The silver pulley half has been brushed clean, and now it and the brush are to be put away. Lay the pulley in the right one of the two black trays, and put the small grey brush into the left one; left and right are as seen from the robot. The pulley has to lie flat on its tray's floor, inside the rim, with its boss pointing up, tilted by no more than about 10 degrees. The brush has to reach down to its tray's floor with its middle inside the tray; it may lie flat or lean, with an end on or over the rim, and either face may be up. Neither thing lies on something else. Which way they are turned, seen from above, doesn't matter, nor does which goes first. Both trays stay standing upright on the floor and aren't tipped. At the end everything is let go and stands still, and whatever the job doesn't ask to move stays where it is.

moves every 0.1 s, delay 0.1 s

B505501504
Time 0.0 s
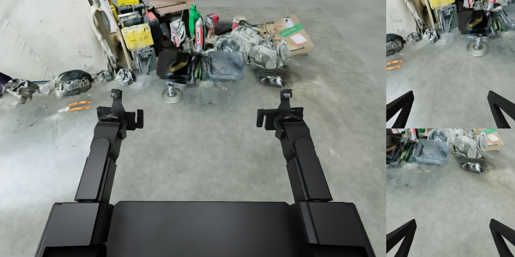C558 R578628349509553585599487497099e582606231 L439627348490552585599515502099e434605230

R500503499 L498498502 B510501504
R500503499 L498498502 B515502505
R500503499 L498498501 B518502505
R500503499 L498499501 B520503505
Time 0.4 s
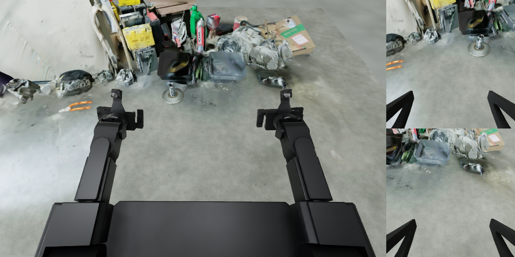C558 R578628349509553585599487497099e582606231 L439627348490552585599515502099e434605230

R500503499 L499498502 B520503505
R501503499 B520503505
R501503499 B520503505
R500502499 B520504506
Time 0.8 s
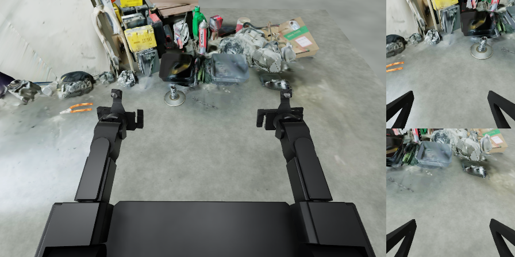C558 R578628349509553585599487497099e582606231 L439627348490552585599515502099e434605230

B520504506
B520504506
B521503505
B521503505
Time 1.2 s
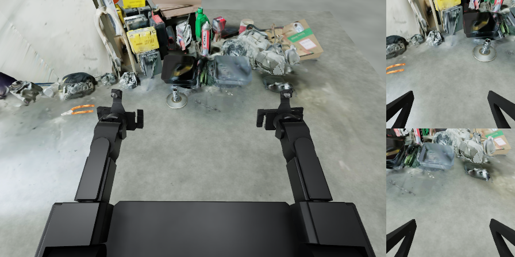C558 R578628349509553585599487497099e582606231 L439627348490552585599515502099e434605230

B521503505
B520503505
B520503505
B520503505
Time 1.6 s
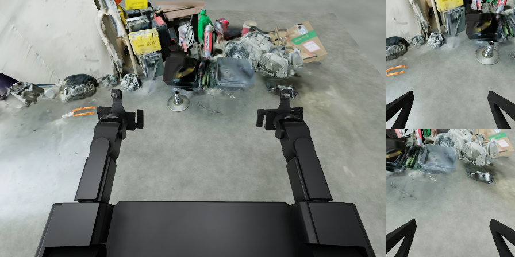C558 R578628349509553585599487497099e582606231 L439627348490552585599515502099e434605230

B520504506
B520504506
B520504505
B520503505
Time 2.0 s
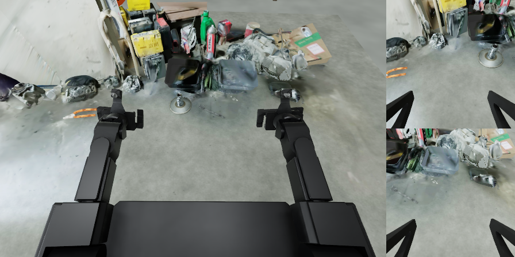C558 R578628349509553585599487497099e582606231 L439627348490552585599515502099e434605230

B520503505
B520503505
B521503506
B521503505
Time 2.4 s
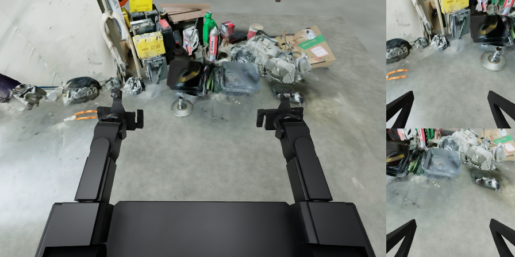C558 R578628349509553585599487497099e582606231 L439627348490552585599515502099e434605230

B521503505
B520504505
B520504505
B520504506
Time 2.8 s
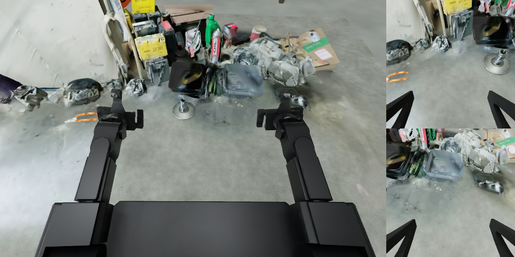C558 R578628349509553585599487497099e582606231 L439627348490552585599515502099e434605230

B520503506
B520503506
B520503505
B520503505
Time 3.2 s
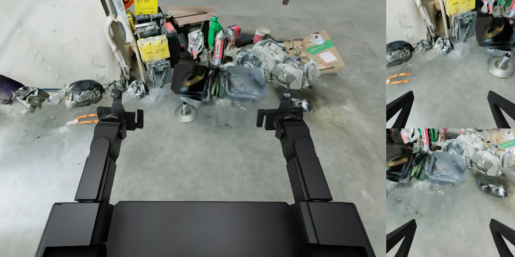C558 R578628349509553585599487497099e582606231 L439627348490552585599515502099e434605230

B520503505
B520503505
B521503505
B521503505
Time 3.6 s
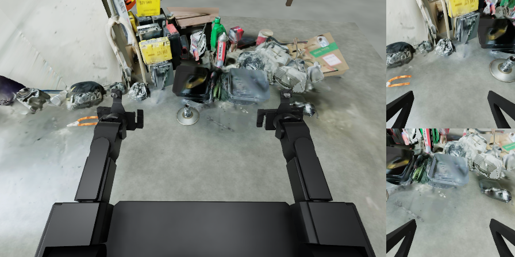C558 R578628349509553585599487497099e582606231 L439627348490552585599515502099e434605230

B521504506
B520504506
B520504505
B520503505
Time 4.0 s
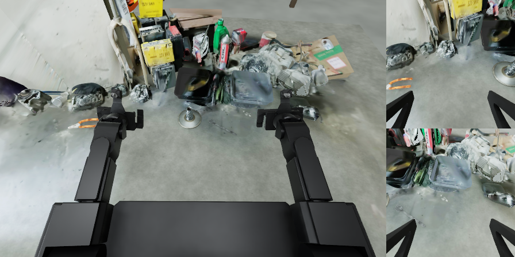C558 R578628349509553585599487497099e582606231 L439627348490552585599515502099e434605230

B520503505
B520503505
B520503505
B520503506
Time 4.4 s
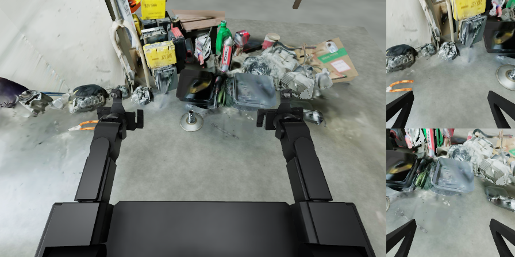C558 R578628349509553585599487497099e582606231 L439627348490553585599515502099e434605230

B520503506
B521503506
B521503505
B521503505
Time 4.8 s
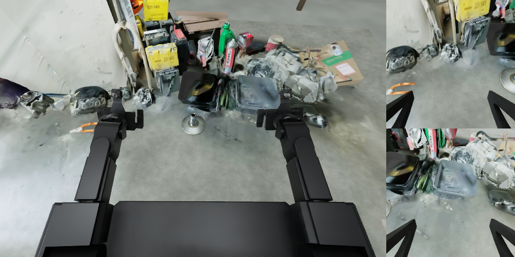C558 R578628349509553585599487497099e582606231 L439627348490553585599515502099e434605230

B520503505
B520504505
B520504505
B520504505
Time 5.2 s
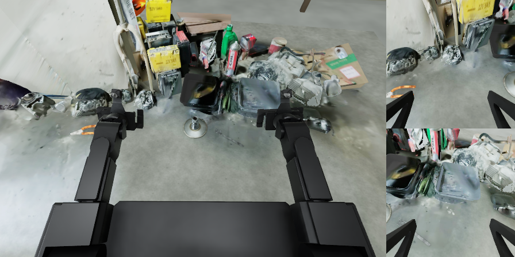C558 R578628349509553585599487497099e582606231 L439627348490553585599515502099e434605230

B520503506
B520503506
B520503506
B521503505
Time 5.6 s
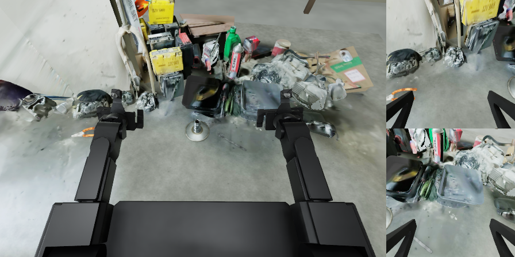C558 R578628349509553585599487497099e582606231 L439627348490553585599515502099e434605230

B521503505
B521503505
B520503505
B520503505
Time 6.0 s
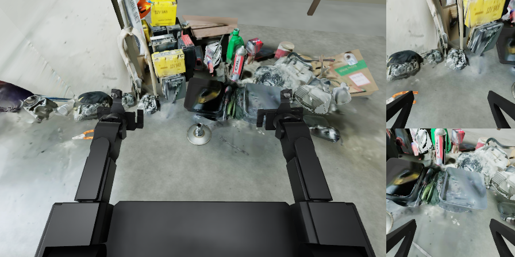C558 R578628349509553585599487497099e582606231 L439627348490553585599515502099e434605230

B520503505
B520503506
B520503506
B520503505
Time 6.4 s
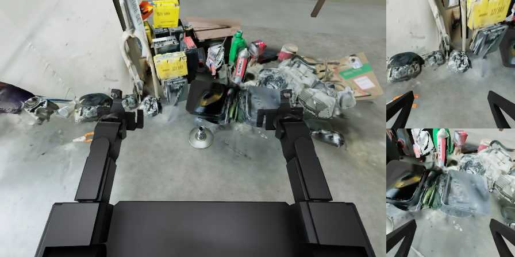C558 R578628349509553585599487497099e582606231 L439627348490553585599515502099e434605230

B520504505
B520504505
B521504505
B521503506
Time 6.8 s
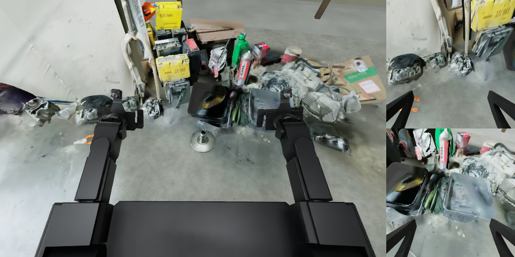C558 R578628349509553585599487497099e582606231 L439627348490553585599515502099e434605230

B521503506
B520503506
B520503505
B520503505
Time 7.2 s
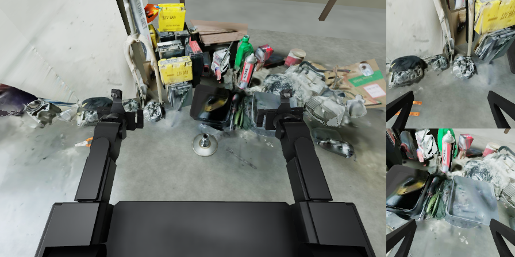C558 R578628349509553585599487497099e582606231 L439627348490553585599515502099e434605230

B520503505
B520503505
B520503505
B520503506
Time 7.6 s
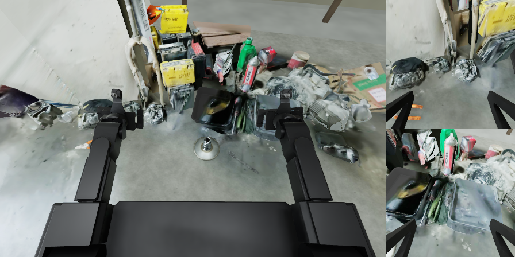C558 R578628349509553585599487497099e582606231 L439627348490553585599515502099e434605230

B520503506
B521503505
B521503505
B516503504
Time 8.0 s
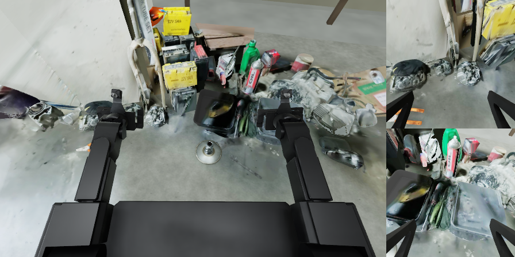C558 R578628349509553585599487497099e582606231 L439627348490553585599515502099e434605230

B511502502
B506501501
hold
hold
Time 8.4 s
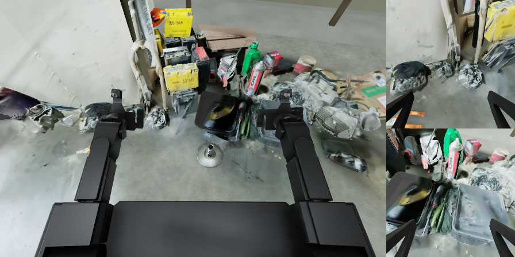C558 R578628349509553585599487497099e582606231 L439627348490553585599515502099e434605230

hold
R489506497496497500500
R478511495493494499500
R469514494492492499494
R465516494491491499494
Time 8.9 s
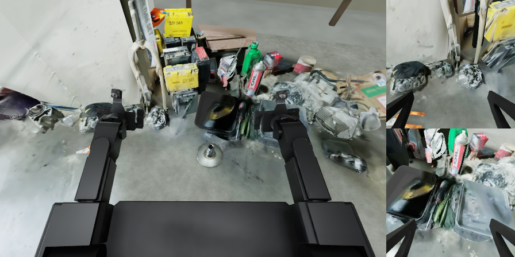C558 R574631348506558581599487502098e581606231 L439627348490553585599515502099e434605230

R466515494491491499500
R466515495491491499500
R466515496491492499500
R467513498492492499500
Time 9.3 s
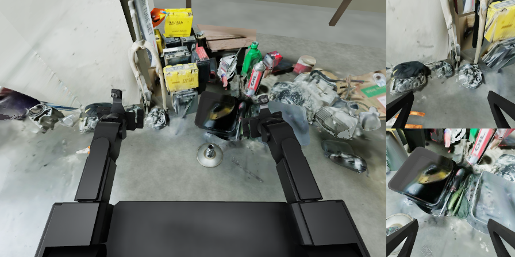C558 R561637344498569572598487516093e580606233 L439627348490553585599515502099e434605230

R465513498491491499493
R466515497490491499493
R468514498492492499500
R466515497492492499500
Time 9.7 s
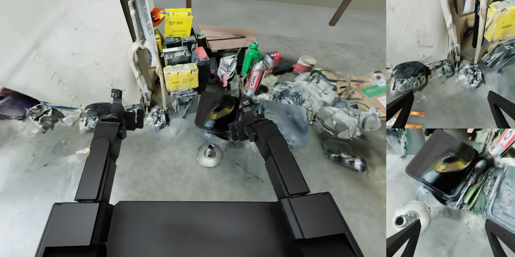C558 R549643342490578562595488529086e577606237 L439627348490553585599515502099e434605230

R466518496490492499500
R467516497491492499500
R468516498491492499493
R470518497491492499493
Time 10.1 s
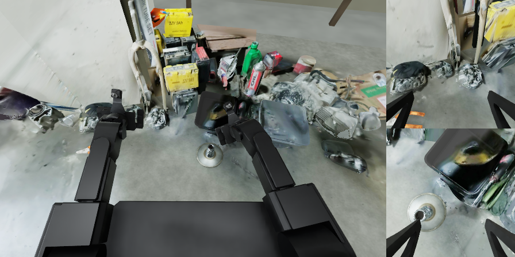C558 R536650339485585550591492541085e573606242 L439627348490553585599515502099e434605230

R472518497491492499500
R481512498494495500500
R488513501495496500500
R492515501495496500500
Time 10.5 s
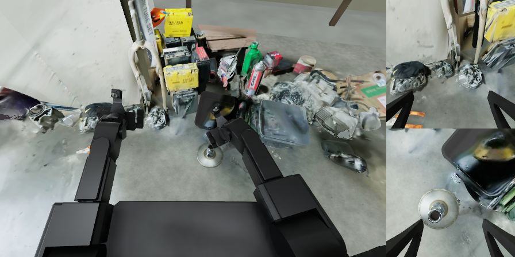C558 R528656337483590540587495549079e569605247 L439627348490553585599515502099e434605230

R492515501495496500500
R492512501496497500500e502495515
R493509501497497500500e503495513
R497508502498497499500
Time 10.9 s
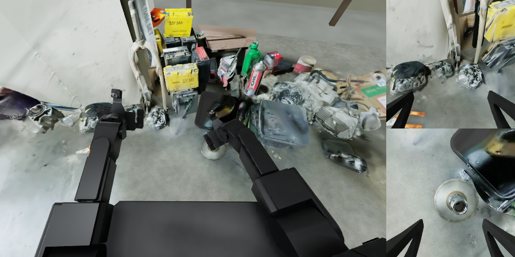C558 R525661336480592533584499554079e569603251 L439627348490553585599515502099e434605230

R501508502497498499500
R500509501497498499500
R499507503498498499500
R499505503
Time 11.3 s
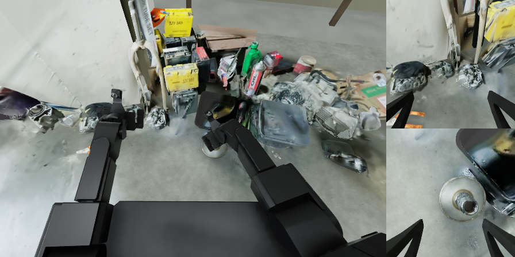C558 R524664336480593530583499556079e569602254 L439627348490553585599515502099e434605230

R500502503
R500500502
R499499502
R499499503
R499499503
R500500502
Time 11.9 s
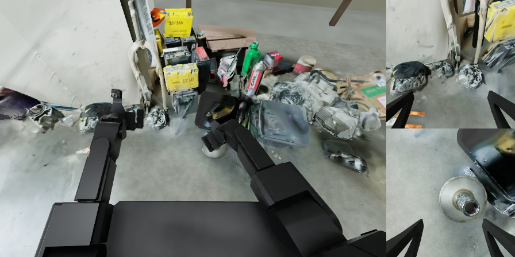C558 R524665336481594529582499557079e569602255 L439627348490553585599515502099e434605230

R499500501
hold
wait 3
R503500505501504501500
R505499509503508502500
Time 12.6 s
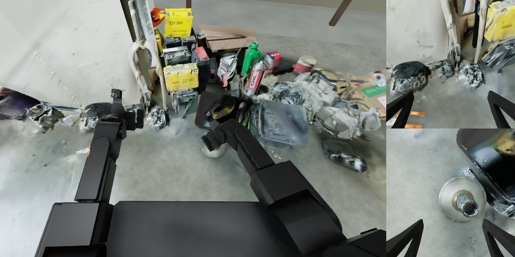C558 R524665337481594529582499557079e569602255 L439627348490553585599515502099e434605230

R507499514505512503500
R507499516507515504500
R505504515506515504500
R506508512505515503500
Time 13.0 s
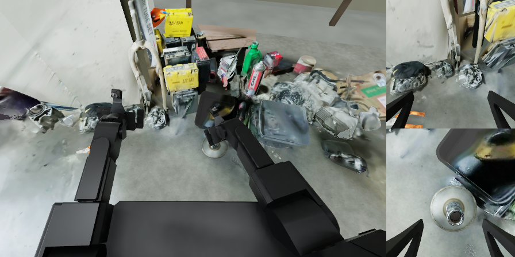C558 R527663344482589541591499541079e567602255 L439627348490553585599515502099e434605230

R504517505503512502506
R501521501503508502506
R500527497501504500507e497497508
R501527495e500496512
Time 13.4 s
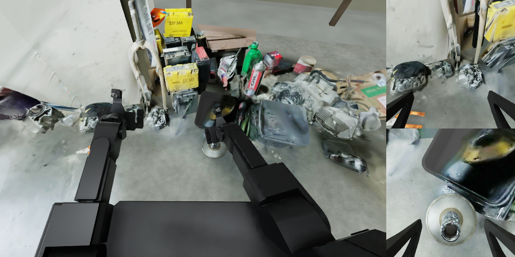C558 R528669347486585550597501526084e564602255 L439627348490553585599515502099e434605230

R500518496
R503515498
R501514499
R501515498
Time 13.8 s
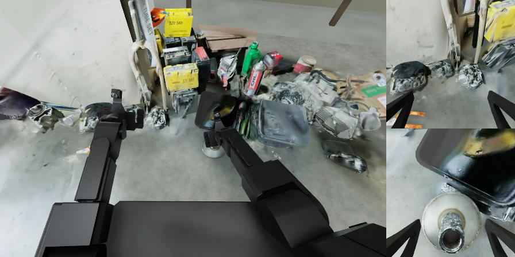C558 R528675347487586550597500526087e563601259 L439627348490553585599515502099e434605230

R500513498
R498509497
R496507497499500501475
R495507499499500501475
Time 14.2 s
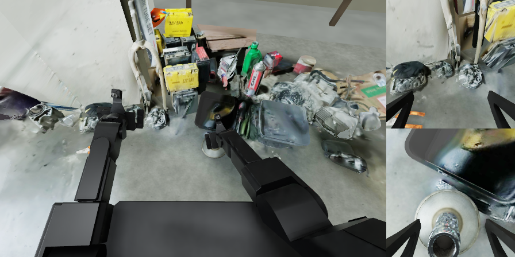C558 R530679347488586549597499525081e563600261 L439627348490553585599515502099e434605230

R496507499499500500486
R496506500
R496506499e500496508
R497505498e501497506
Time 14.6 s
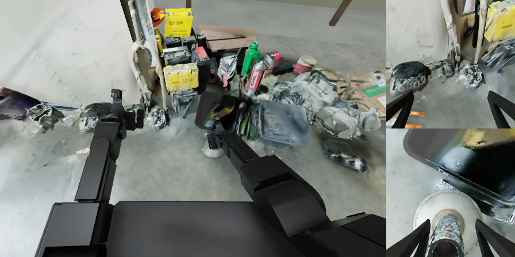C558 R529682347487586549597501525060e562599263 L439627348490553585599515502099e434605230

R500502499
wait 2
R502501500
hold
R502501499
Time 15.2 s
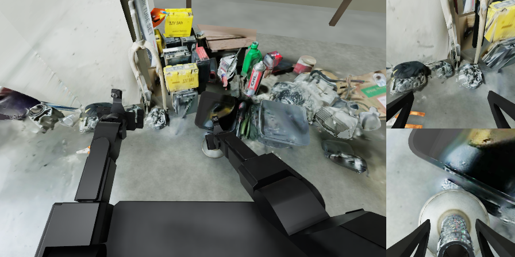C558 R527682347486586548597501526060e562598265 L439627348490553585599515502099e434605230

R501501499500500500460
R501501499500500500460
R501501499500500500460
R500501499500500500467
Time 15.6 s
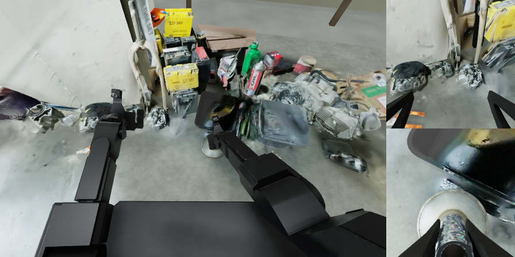C558 R527682347487586549597500526034e562598265 L439627348490553585599515502099e434605230

R501501499500500500467
R500501499500500500467
R501495499
R501488500
R500471502
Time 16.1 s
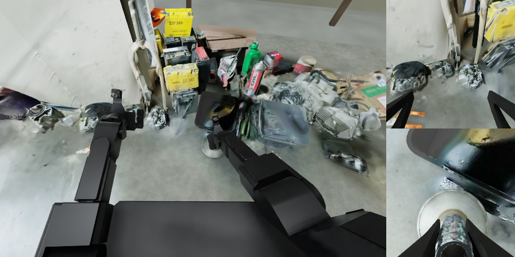C558 R528682346487588547597500526034e563598264 L439627348490553585599515502099e434605230

R496455506504500501490
R491439515507499503490
R489431521508499504490
R489432524510499504490
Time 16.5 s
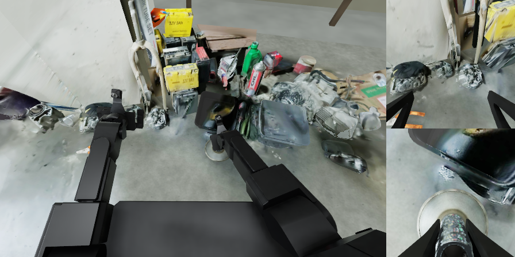C558 R530673341489590541597500525034e567602255 L439627348490553585599515502099e434605230

R491442518508499503490
R493461509505500502490
R494472507505500502490
R495483504504500501490e505499501
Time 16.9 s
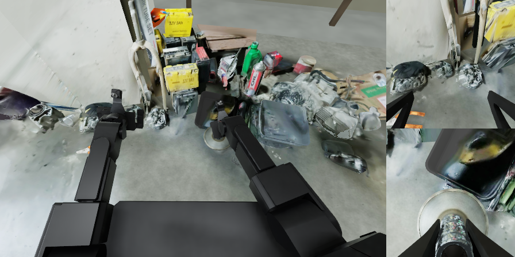C558 R529656345488588546597500526034e569603254 L439627348490553585599515502099e434605230

R496487505504500501490e505499503
R495489505503498502490
R492487507503499503490
R492486507503500503490
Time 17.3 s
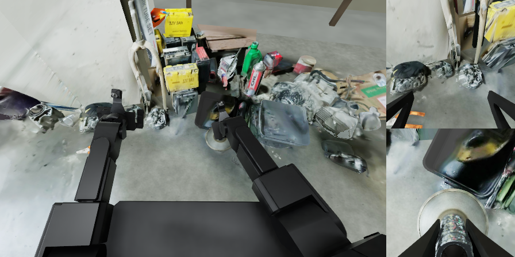C558 R531656344489588546597499525034e571602253 L439627348490553585599515502099e434605230

R492486508503500503490
R494489507503499502490
R496493505
R498495504
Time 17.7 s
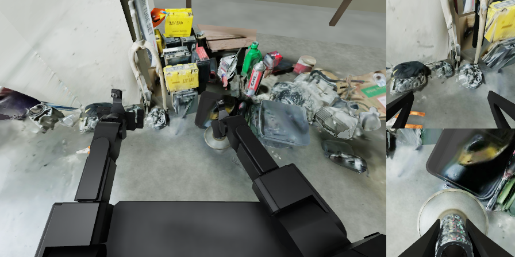C558 R530654345488587547597500525034e571602253 L439627348490553585599515502099e434605230

R499496504
R499497503
R499497503
R499497503
R499498502
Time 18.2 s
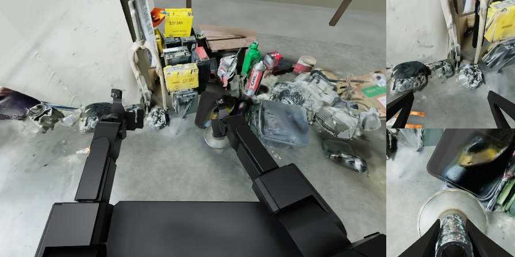C558 R529653346487587548597500526034e571602253 L439627348490553585599515502099e434605230

hold
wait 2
B502496495
B504491489
B505487484
